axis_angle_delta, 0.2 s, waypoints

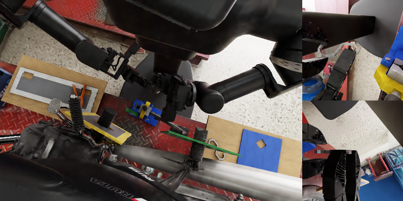R 52 -14 107, 11 87 -49, 44 40 81, 32. L -3 -7 145, -43 -40 -81, 28 -91 30, 33. Camera 246 31 926, -16 -5 -99, -30 95 0

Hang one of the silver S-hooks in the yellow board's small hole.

right position: 0.2 1.2 -0.7; rotation: 0.41 -0.60 -0.68 0.5; gripper: 2.8
left position: 0.1 0.0 0.0; rotation: -0.42 -0.48 -0.77 0.1; gripper: 0.0
